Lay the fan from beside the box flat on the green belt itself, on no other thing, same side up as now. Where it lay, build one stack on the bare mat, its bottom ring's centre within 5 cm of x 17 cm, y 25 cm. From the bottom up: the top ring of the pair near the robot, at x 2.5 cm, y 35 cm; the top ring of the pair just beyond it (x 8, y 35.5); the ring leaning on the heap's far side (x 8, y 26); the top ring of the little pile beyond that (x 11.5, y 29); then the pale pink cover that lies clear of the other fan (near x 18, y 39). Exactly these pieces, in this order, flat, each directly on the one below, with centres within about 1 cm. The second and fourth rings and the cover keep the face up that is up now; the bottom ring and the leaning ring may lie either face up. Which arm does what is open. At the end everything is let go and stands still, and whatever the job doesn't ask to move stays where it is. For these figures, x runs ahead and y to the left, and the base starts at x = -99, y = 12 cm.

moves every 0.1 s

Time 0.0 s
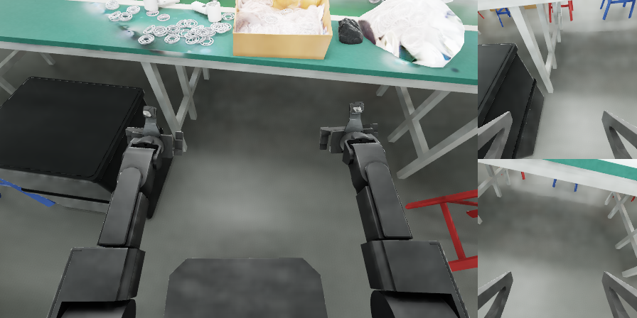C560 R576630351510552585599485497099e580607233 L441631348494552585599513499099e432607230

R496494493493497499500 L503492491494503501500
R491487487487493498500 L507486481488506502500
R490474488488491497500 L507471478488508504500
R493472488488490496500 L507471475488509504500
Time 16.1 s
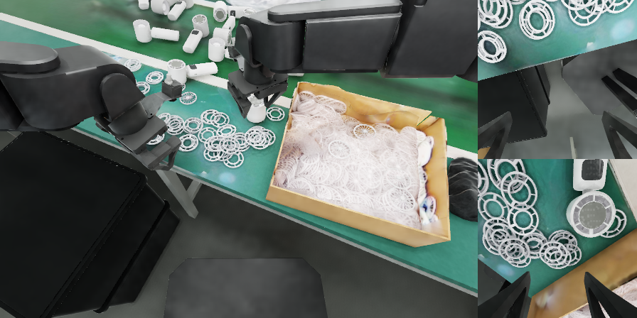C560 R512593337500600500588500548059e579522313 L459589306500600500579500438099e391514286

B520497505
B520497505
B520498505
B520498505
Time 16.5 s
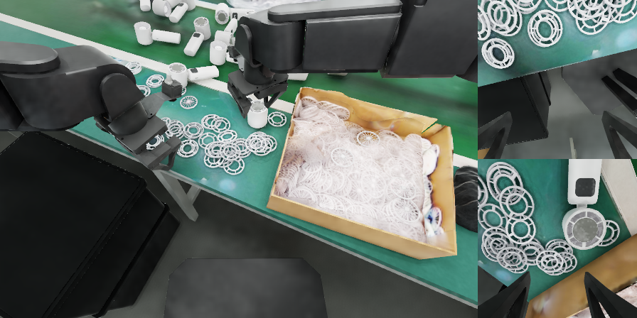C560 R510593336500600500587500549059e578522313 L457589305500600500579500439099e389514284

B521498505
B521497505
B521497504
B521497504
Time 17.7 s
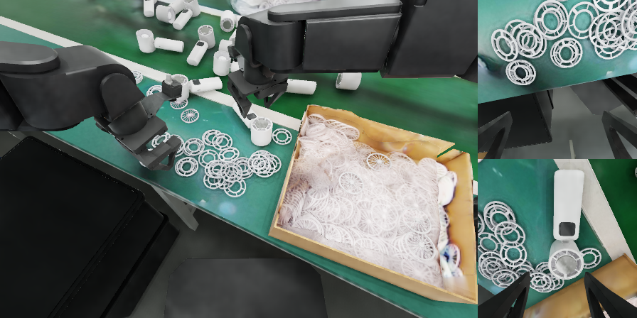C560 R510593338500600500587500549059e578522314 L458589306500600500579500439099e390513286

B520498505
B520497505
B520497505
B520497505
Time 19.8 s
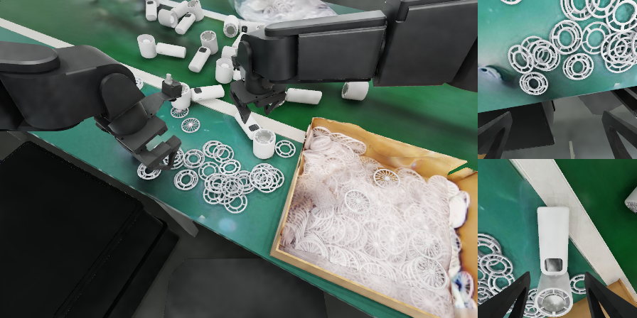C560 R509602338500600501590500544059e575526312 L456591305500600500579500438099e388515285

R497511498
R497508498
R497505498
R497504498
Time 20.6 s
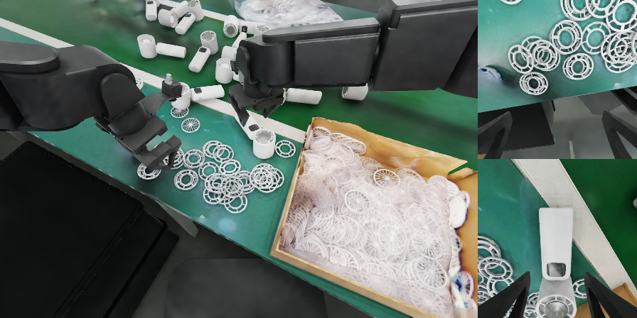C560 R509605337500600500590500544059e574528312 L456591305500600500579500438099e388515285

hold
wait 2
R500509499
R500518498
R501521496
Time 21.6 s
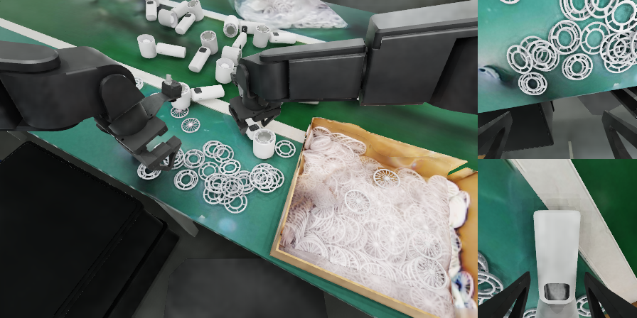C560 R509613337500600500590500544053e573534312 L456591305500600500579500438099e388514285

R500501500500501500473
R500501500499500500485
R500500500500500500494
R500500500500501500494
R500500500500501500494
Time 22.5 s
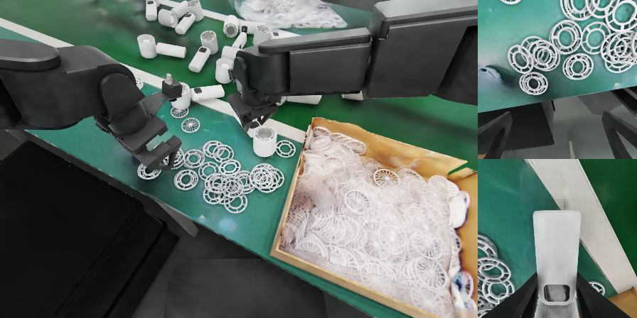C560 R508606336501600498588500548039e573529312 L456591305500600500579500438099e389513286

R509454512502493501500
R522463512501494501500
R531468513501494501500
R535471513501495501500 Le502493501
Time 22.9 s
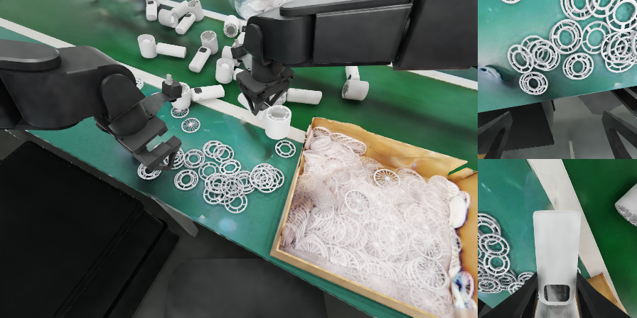C560 R514595339501600498581501558039e580519311 L456591305500600500579500438099e389513286

R538478513502495501500 Le502493502
R540485512502494500500e529476488
R542490512502494500500e528477488
R545490513502495499500
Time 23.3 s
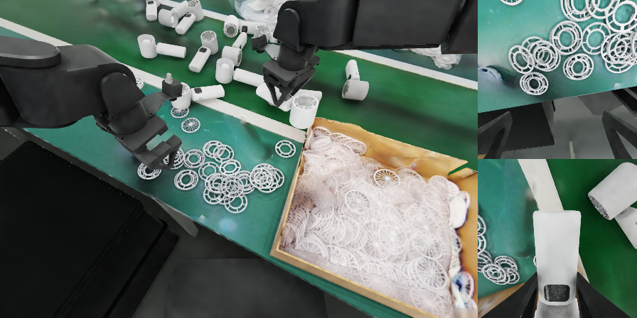C560 R526591341500600498573502568039e590513307 L456591305500600501579500438099e389512286

R545492513501495499500
R546492515501496499500
R546491516502496500500
R547491516503496500500
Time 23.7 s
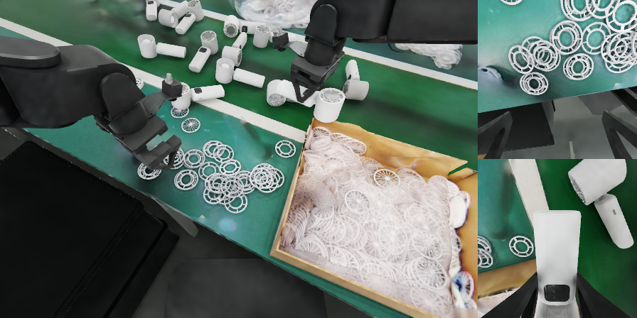C560 R540591344499600498564502576039e599511303 L456591305500600501579500438099e389512287

R548492515502497499500
R547492513502497499500e521487485 L505506499500500500489
R547492512502496500500e520487485 L509512498500500500489
R548492511502496499500 L513516496499502500494
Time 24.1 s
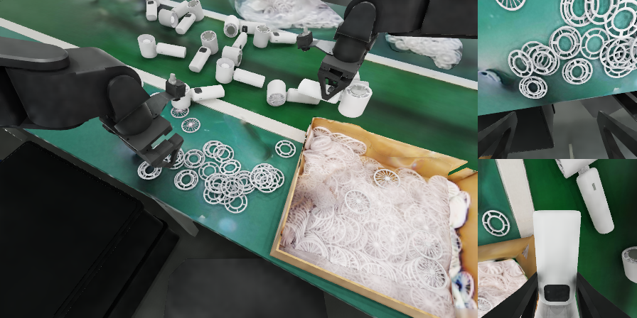C560 R555591347500600497555502583039e605509299 L459592305501600502579501438088e391513289

R549494509503497499500 L514522492498501500484
R548495506502496500500 L515525494499500500484
R547493505502496500500 L517526494499501500491
R548496505502497499500 L514527496499501500492
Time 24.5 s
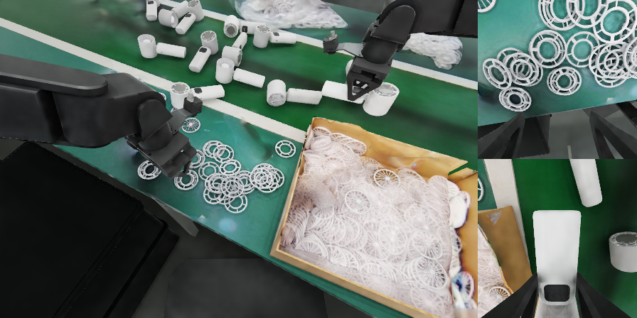C560 R570592347500600498546502589039e612509294 L465600303501600501578500437070e397519294

R546498502502496500500 L512528497499500500492
R545501501502497500500 L509529497499499501495
R540511500502500499500 L506523498
R534521500501501499500 L502517499
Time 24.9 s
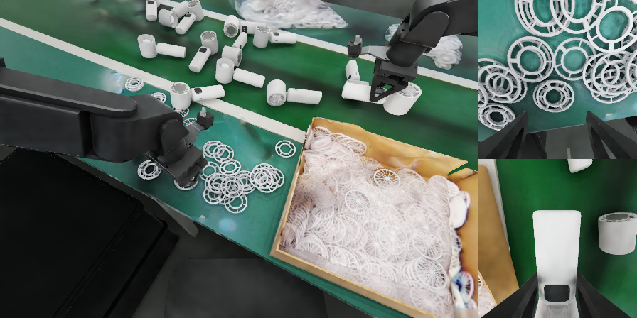C560 R582595348500600501539499592039e616510290 L469608302501600501578499437063e402525298

R527525496 L498513501
R521518496e508514495 L498511500
R514513498e506512495 L499509498
R509512502 L500507499
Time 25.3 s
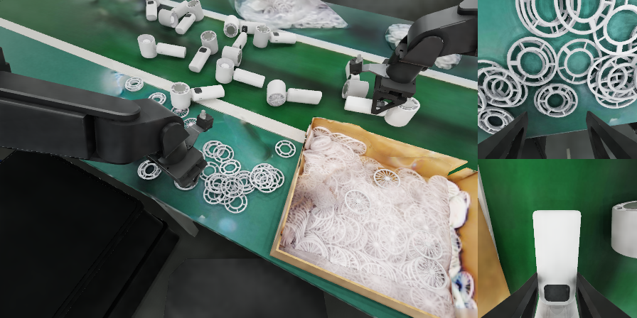C560 R587604347501600499539500592039e617515290 L468610302501600501578500438063e402527298

R508512502 L500508499
R506510501 L500508499e499510498
R504507502 L500507499e499510498
R502505502 L500506498
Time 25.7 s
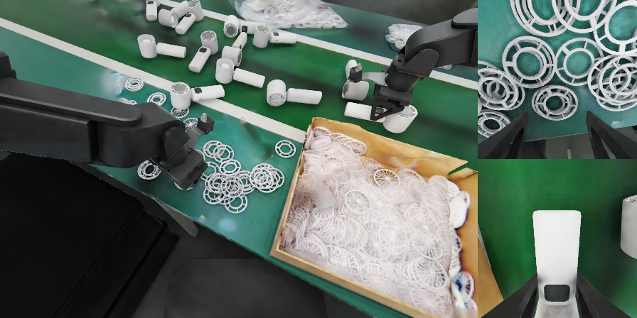C560 R589609346501600499540501592039e617518291 L468612302501600501578500437063e402529297

R501505503 L499504501
R499505503 L499504501
R499505503 L499505501
R500504503 L499504500
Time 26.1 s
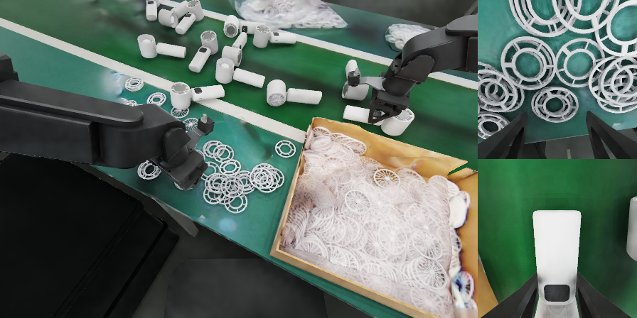C560 R590612346501600499540501592039e616519291 L468613302501600501578500438063e402529297

R500501503 L499502501
R500498503
R499497503
R500497503
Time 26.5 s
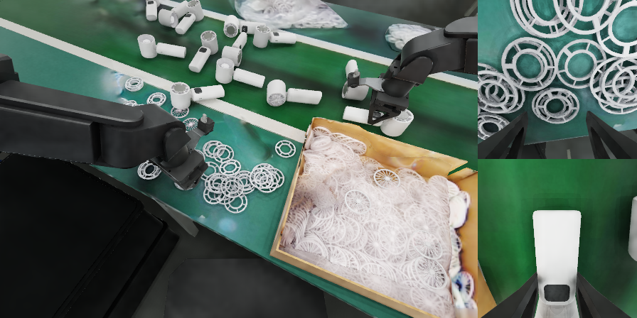C560 R590613346501600499540501591039e616520291 L468613302501600501578500438063e402530297

R499497503
R499497502
R499497502
R499498502
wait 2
R500503500
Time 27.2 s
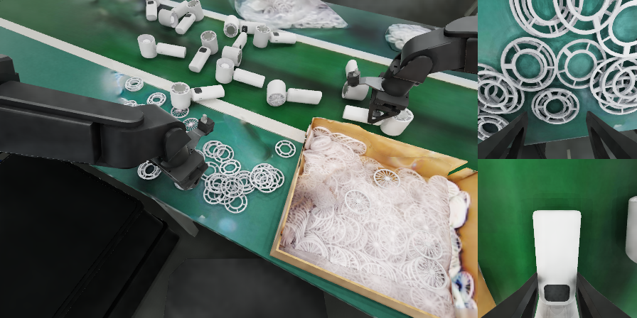C560 R590612347501600500540500591039e616520291 L468613302501600501578500438063e402530297

R500506500500499500500
R500506500
R501507499
R501506498500500500516
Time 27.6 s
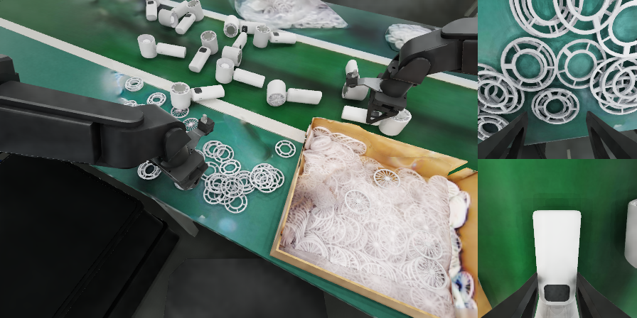C560 R589613347501600501540499592041e615520292 L468613302501600501578500438063e402530297

R501504498500500500516
R500503498499500500512
R501503497
R500503498
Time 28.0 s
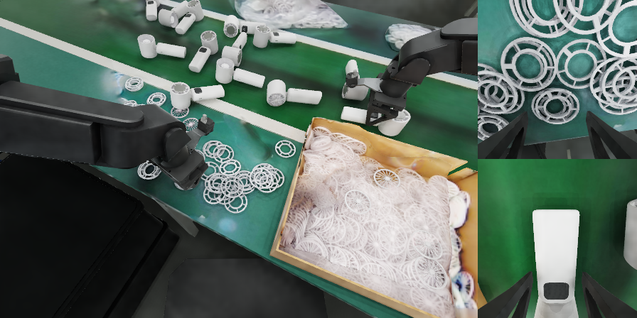C560 R590614348501600501540499592054e615520292 L468613302501600501578500438063e402530297

R500503497
R501503498
R500487498
R501471499
R500460500
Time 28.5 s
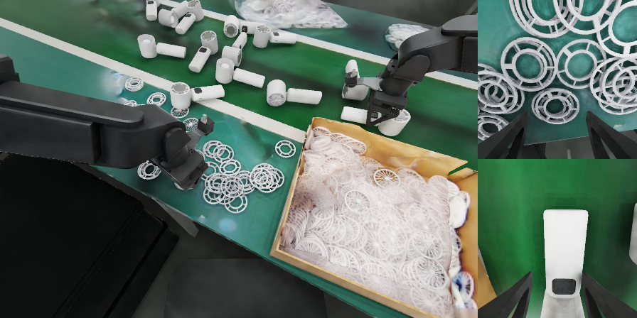C560 R588610346502600498539502592054e616519291 L468613302501600501578500438063e402530297

R503453503
R507461501
R506464495e517486482 L501503500
R504463490e519487479 L501505501
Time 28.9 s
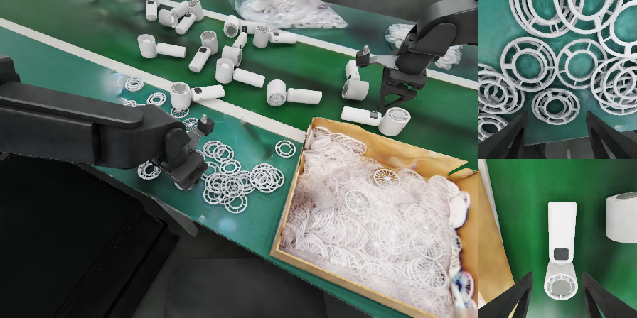C560 R589598346503600498539501592054e619513288 L468613302501600501578500438063e402530297

R503464489502501502500 L500505501
R503475494 L501503501
R502481492 L501503501
R503484488 L502503500
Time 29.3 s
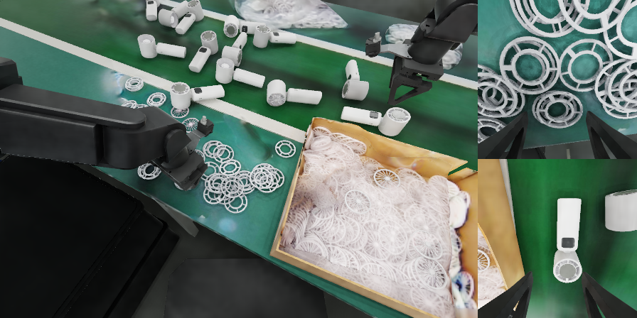C560 R588589342502600498539501592054e623509284 L468615303500600500579500438063e402531297

R505482487 L502503500
R505485490 L502503499
R503487492 L502503500
R503488493 L502502499
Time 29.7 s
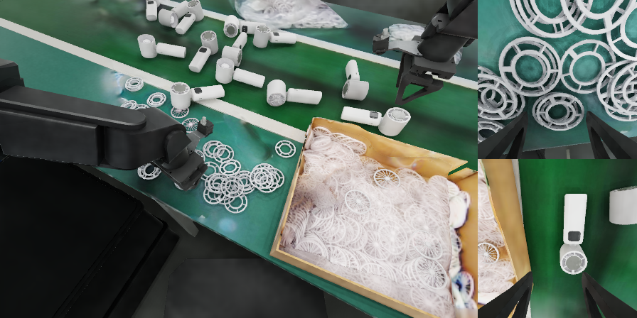C560 R588585339501600498539501592054e625507280 L468615303501600500579500439063e402531297

R504488493 L502502500
R505489493e506488490 L503502499
R505489493e505487490 L503502499
R506491493 L503502499
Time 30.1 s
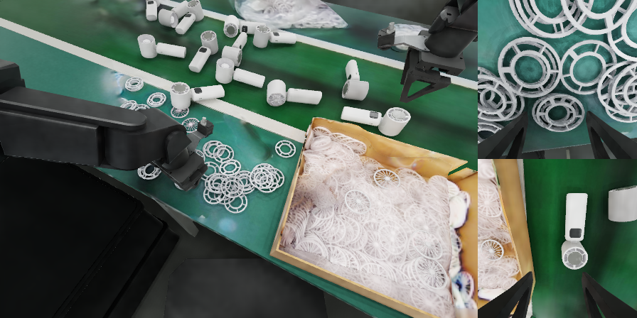C560 R588582337501600499539500592054e626504279 L468616303501600500579500438063e402532297

R505495494 L503501500
R505496496
R505496498
R505496498
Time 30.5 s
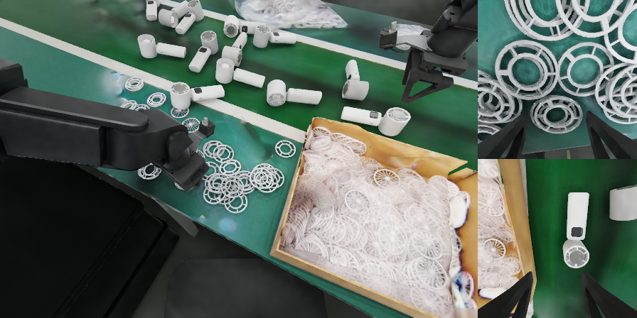C560 R589581337501600499539500592054e627504278 L468616303501600501578500438063e403532297

R505498498
R502499498
hold
hold
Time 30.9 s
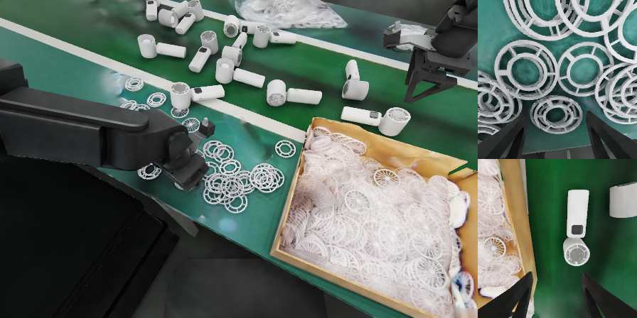C560 R589581336501600500540500592054e627504277 L468616303501600500578500438063e403532298

hold
hold
L500500500500500500481
L500500500500500500481
L500500500500500500490
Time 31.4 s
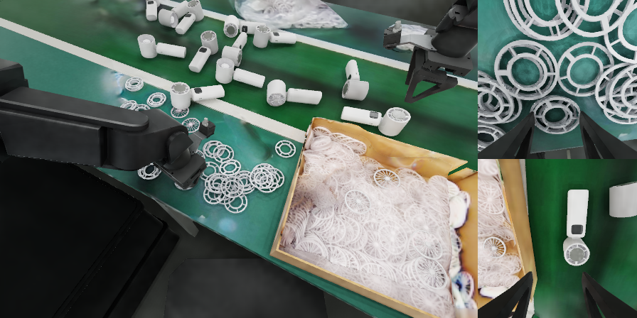C560 R589581336501600500540500592054e627504277 L468616303501600500578500438048e403532298

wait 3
L500493500500500500506
L500486500
L512478510501506499500
L524471521501512499500
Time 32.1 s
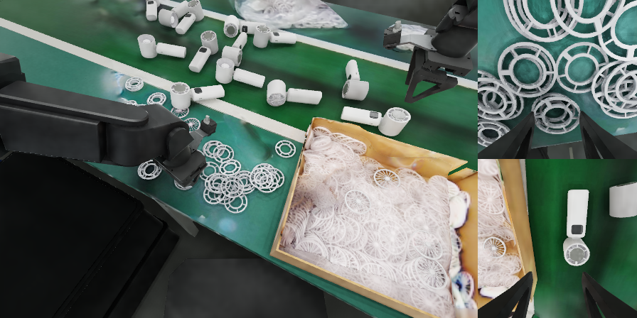C560 R589581336501600500540500592054e627504277 L470613304500600499575499434048e404530299

L533478530502512499500
L532490534503509499500
L525498530501506500500e521501512
L523498531501506500500e521501510
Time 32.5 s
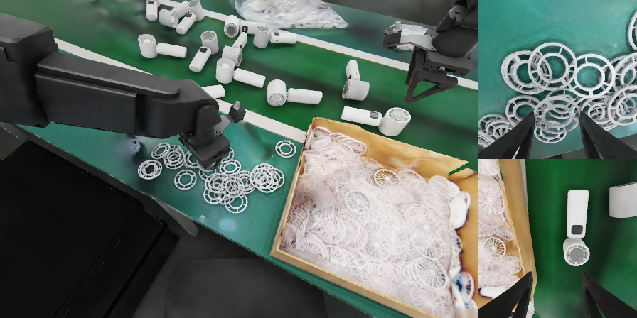C560 R589581336501600500540500592054e627504277 L483610313501600499563498423048e415527305

L527498533502506499500
L525500529501506500500
L527499529501507499500
L524498530502507500500
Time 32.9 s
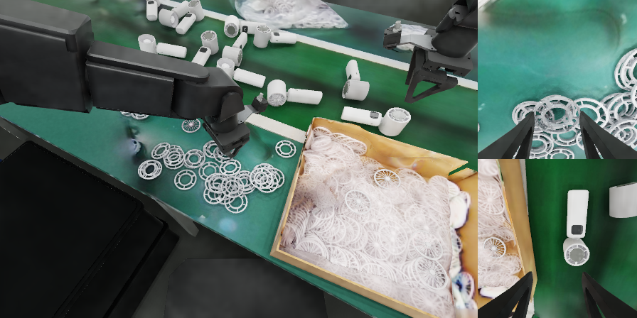C560 R589581336501600500540500592054e627504277 L493612322502600498553497415048e424528309

L522497530502505500500
L515495523502503500500
L510496521
L509499517502501500500
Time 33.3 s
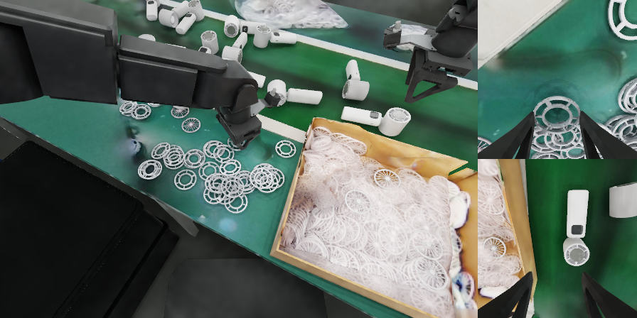C560 R589581336501600500540500592054e627504277 L499613328502600499548498413048e432528311

L510500515
L508500512501501500500
L505501510
L505501508500500500500
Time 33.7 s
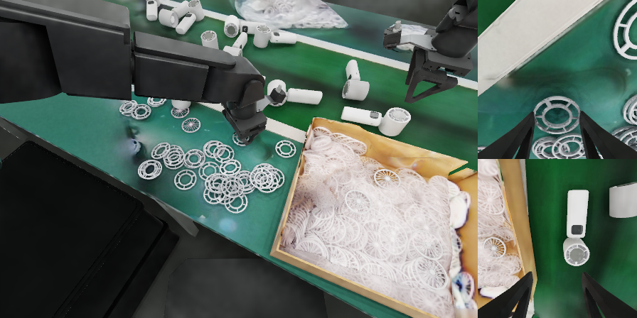C560 R589581336501600500540500592054e627504277 L502614332501600500547499412048e436528312

L505502506
L505503505500501499500
L505504504
L503504502
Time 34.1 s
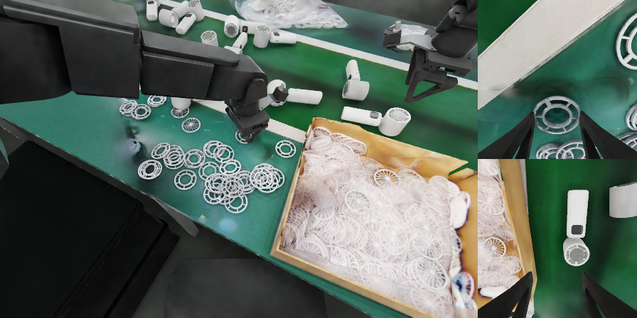C560 R589581336501600500540500592054e627504277 L504615334502600500546499411048e438529313

L502502501
hold
hold
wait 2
L501503499
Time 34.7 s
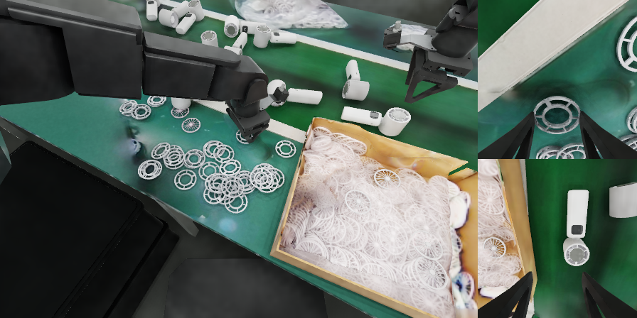C560 R589581336501600500540500592054e627504277 L504615334502600500546499411048e438529313

L501505500
L501505500
L500504500
L500502500500500500515
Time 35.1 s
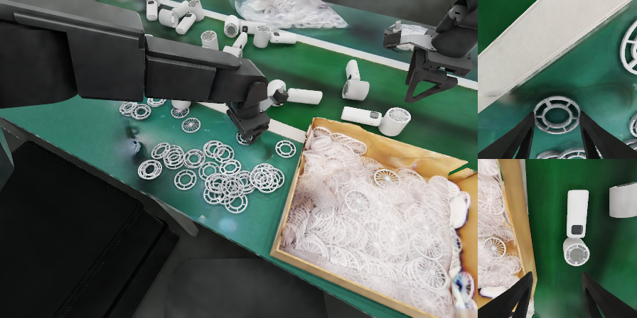C560 R589581336501600500540500592054e627504277 L504617334502600500546499411050e438530313

L500501500500500501515
L500501500500500500510
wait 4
L499493500
L499486500
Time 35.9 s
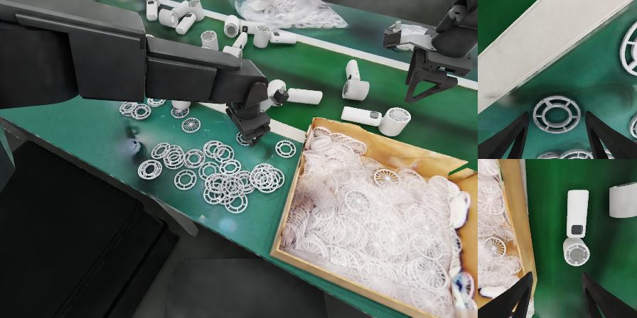C560 R589581336501600500540500592054e627504277 L505617334502600499546499411061e438530313

L490476495500506500500
L482467491501512500500
L468472490502512500500
L462483489502511500500
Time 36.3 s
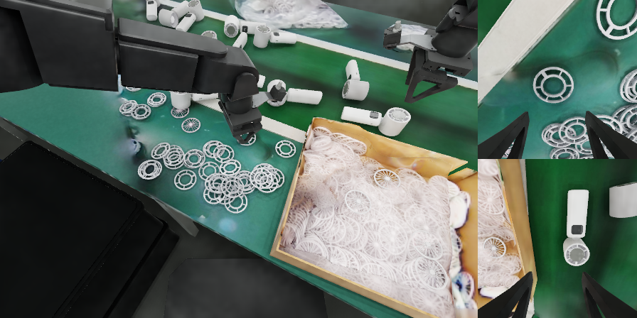C560 R589581336501600500540500592054e627504277 L498609330502600499533499406061e430524311

L462493482500512501500
L464492481500512501500
L465489484501511500500e464490485
L464489484501511500500e462491483
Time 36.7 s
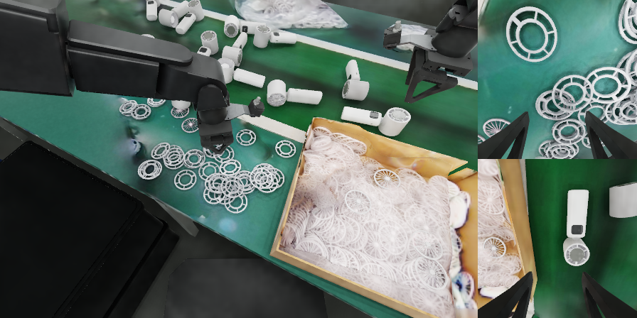C560 R589581336501600500540500592054e627504277 L484609323500600499516499401061e419522307

L467494484500508499500
L474497486500507499500
L479498488500505500500
L482498491501504500500
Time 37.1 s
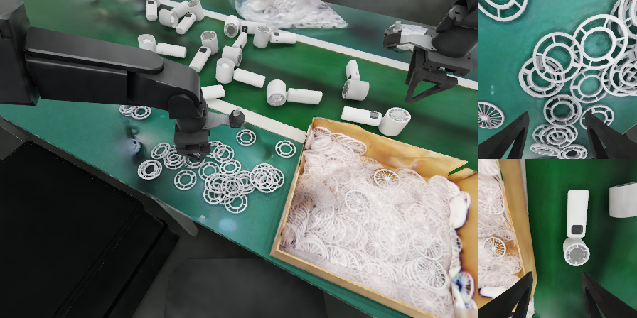C560 R589581336501600500540500592054e627504277 L475610319501600499507499400061e410521303

L485497493501504500500
L489495495
L494498498e492502495
L497500500e494504496
